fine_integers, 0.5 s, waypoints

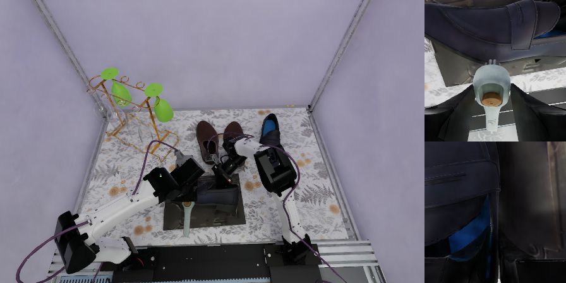R 258 -35 38, -49 70 -52, 57 -20 -80, 8. L 190 79 164, 42 -13 -90, -8 -99 11, 43. Camera -123 -7 973, 56 -1 -83, -2 -100 0
25838,-3490,3825,-18788,-9917,1496,847,18953,7943,16416,29453,-849,6505,4264

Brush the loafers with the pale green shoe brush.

25418,-3795,3504,-19106,-10139,1807,0,16388,673,14749,29202,-216,6687,0
